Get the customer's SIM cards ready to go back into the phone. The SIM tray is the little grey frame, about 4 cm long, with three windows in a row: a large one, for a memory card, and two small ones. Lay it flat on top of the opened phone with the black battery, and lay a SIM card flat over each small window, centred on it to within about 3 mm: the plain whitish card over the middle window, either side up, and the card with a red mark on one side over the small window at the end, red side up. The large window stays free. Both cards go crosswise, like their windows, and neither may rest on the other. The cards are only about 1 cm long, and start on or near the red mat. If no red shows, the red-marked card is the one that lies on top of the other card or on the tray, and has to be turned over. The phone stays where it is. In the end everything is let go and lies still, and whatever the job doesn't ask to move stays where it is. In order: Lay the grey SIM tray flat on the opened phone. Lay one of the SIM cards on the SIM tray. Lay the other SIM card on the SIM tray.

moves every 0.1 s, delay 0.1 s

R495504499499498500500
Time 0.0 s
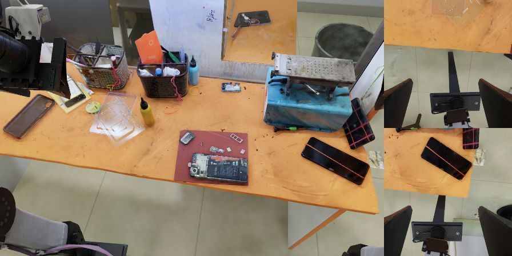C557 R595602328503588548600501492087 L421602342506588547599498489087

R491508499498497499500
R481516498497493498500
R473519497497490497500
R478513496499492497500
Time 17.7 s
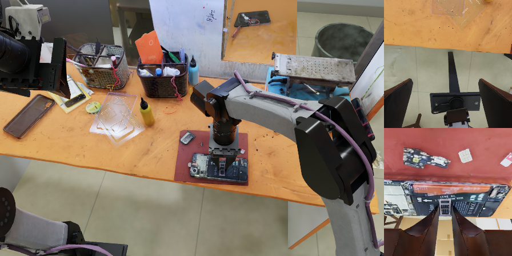C557 R514672331502600498600498491025 L421602342506588547599498489087

hold
hold
hold
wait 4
R500498500
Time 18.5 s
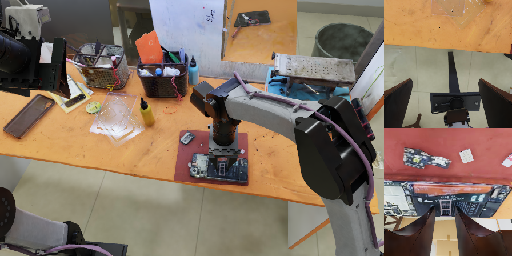C557 R514672330502600497600498491025 L421602342506588547599498489087

R500498501
R500498501
R500498501
R500498501
R500498501
R500498501
R500498501
R500498501
R500497501
R500496501
R500494501
R500491501
R499486501
R498480502
R497472505502501502500
R495467508503502503500
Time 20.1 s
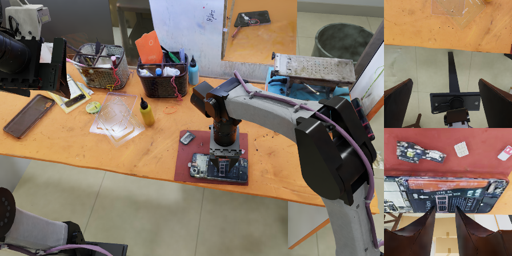C557 R515670329504600495600496491025 L421602342506588547599498489087

R496467511503507503500
R497471513503511503500
R498480514503517502500
R501486517503523502500
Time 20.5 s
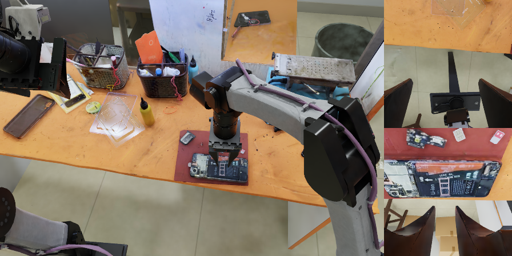C557 R514663330503600496599497484025 L421602342506588547599498489087

R504489519502526502500
R505489519502528502500
R504489519502529502500
R503490518502529502500
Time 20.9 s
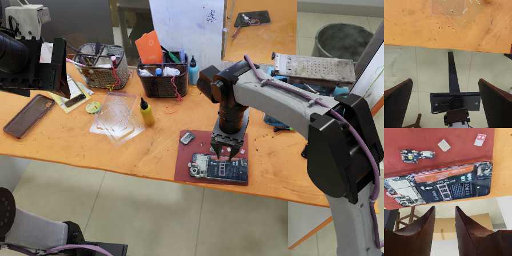C557 R516663334502600496591496460025 L421602342506588547599498489087

R503489518502529502500
R503489519502529502500
R503489519502529501500
R503489519503529501500
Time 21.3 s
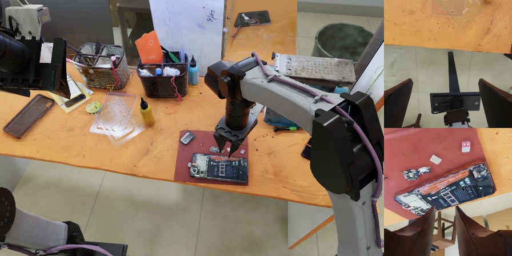C557 R518663338502600496577496436025 L421602342506588547599498489087

R503490519503530502500
R505491520503530501500
R507492518502529501500
R506493518502528501500
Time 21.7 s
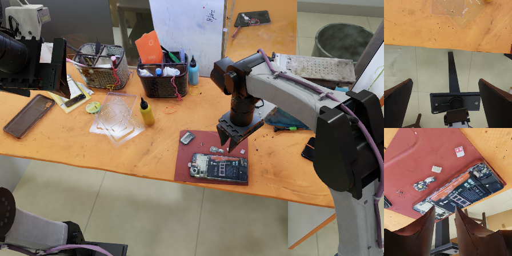C557 R519662342502600496556496417025 L421602342506588547599498489087

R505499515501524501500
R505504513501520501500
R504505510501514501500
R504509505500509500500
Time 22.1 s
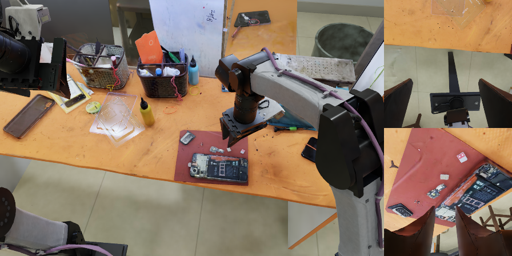C557 R520663346501600498539498408025 L421602342506588547599498489087

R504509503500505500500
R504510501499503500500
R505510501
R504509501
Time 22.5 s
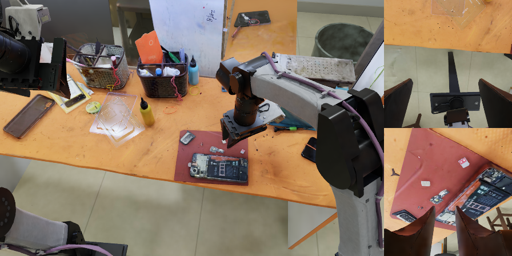C557 R520665346500600499536499407025 L421602342506588547599498489087

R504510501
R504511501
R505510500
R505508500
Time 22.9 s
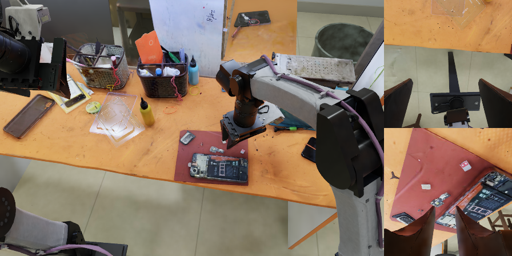C557 R520667346500600499536499407025 L421602342506588547599498489087

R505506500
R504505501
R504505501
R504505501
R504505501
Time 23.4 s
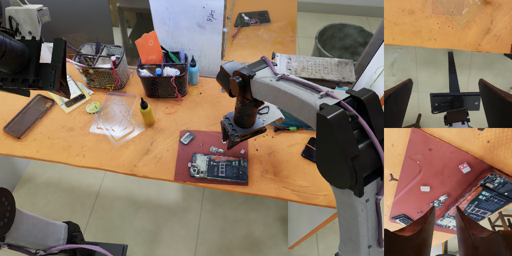C557 R520667346500600499535499407025 L421602342506588547599498489087

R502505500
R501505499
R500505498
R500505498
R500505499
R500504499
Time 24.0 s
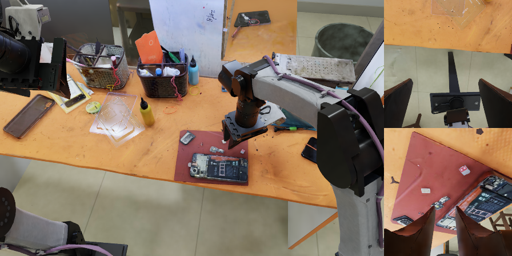C557 R521668346500600498535498406025 L421602342506588547599498489087

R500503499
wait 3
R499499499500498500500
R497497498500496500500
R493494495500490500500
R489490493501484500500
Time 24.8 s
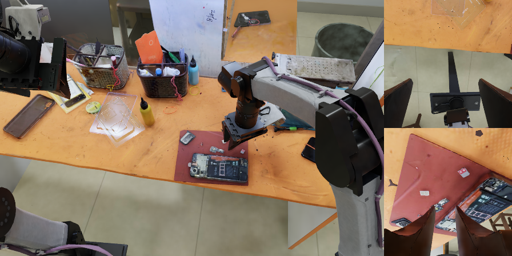C557 R521669346500600497536497407025 L421602342506588547599498489087

R486486493501478500500
R482481495503474501500
R485482500503472502500
R489486503503471502500
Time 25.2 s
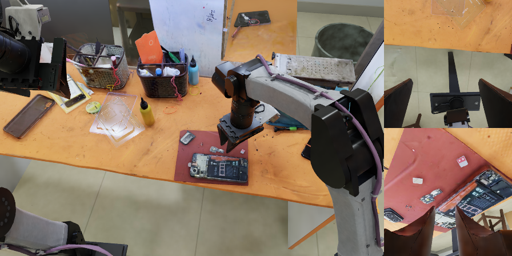C557 R518666343501600496554496416025 L421602342506588547599498489087

R493491507503470502500
R496493509502469501500
R497493510502468501500
R498494511503468502500
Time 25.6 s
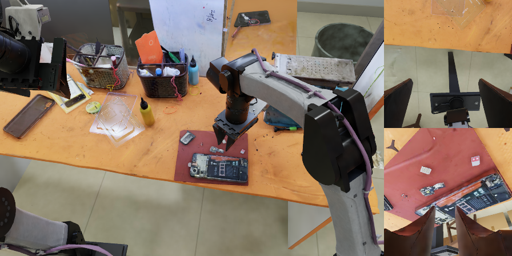C557 R517665345502600496574496433025 L421602342506588547599498489087

R499494512503468502500
R499493511502468501500
R499494512502468501500
R499494512503469502500
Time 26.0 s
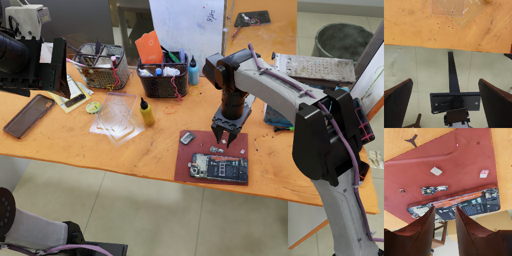C557 R516666347502600496590497457025 L421602342506588547599498489087

R500494513503469502500
R500494513503469502500
R500496513503468502500
R501497513502469501500
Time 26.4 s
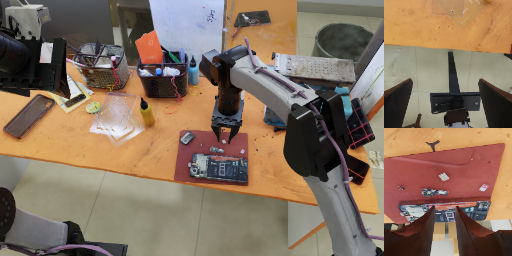C557 R517666350501600497599498484025 L421602342506588547599498489087

R501499512502470501500
R500500512503472501500
R501499510502477501500
R500499509502478501500
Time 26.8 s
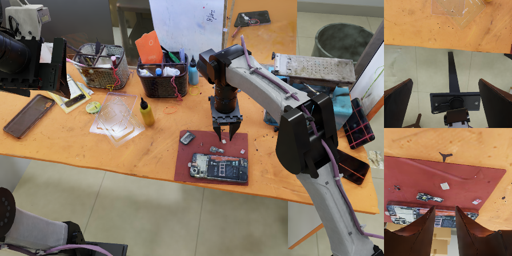C557 R517668352502600496600499509025 L421602342506588547599498489087

R499500509503479501500
R499499508503482501500
R499497507503485501500
R498496507503488501500
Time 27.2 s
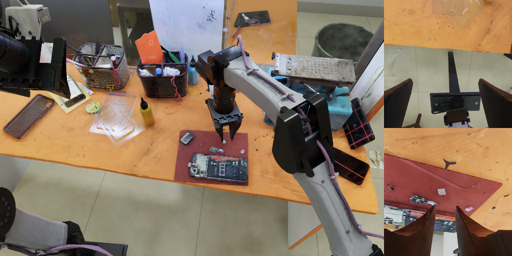C557 R518670353502600496597499524025 L421602342506588547599498489087

R498496506503491501500
R498495506502494501500
R497495505502495501500
R496495505503496501500
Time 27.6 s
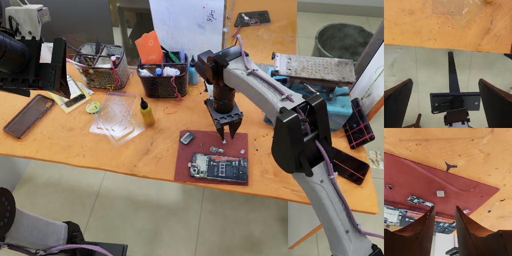C557 R518670354502600496596499529025 L421602342506588547599498489087

R497495503503497501500
R498494503502498501500
R499494502
R499495503
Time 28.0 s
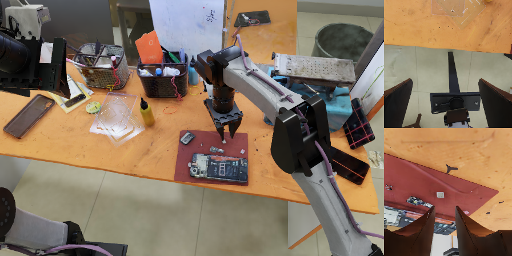C557 R518669355501600498595500531025 L421602342506588547599498489087

R500498501
R500498500
R501498499
R501498500
R501498500
R500498500
R499498500
R499498500
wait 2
R499501500
R497503500
R496507499
R495510499
R494512498
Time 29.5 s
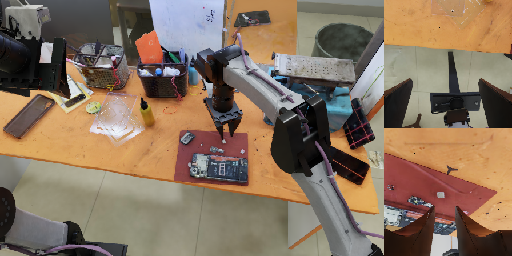C557 R517669356500600499595500531025 L421602342506588547599498489087

R496513496
R498515495
R499516496
R500514496
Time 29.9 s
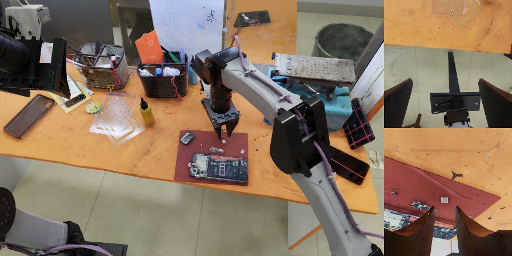C557 R516671356500600499595500532025 L421602342506588547599498489087

R500512496
R500512496
R500511496
R500510496
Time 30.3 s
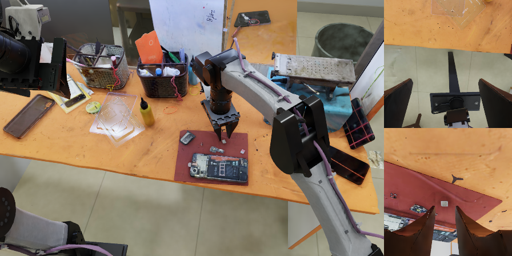C557 R516672356500600499595500532025 L421602342506588547599498489087

R500509496
R500508496
R500508496
R500507497
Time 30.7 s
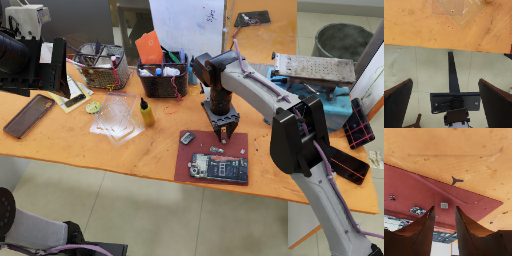C557 R516674355501600498595500531025 L421602342506588547599498489087

R499504498
R499503499
R500503499
R500502500
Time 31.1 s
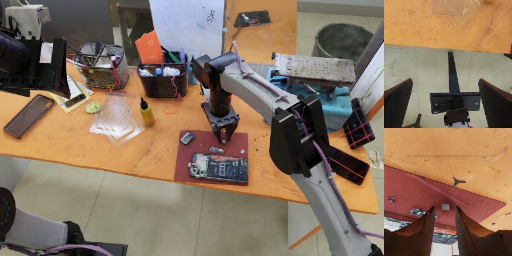C557 R516674355501600498595500531025 L421602342506588547599498489087

R501502500
R500502500
hold
hold
hold
hold
R501502500
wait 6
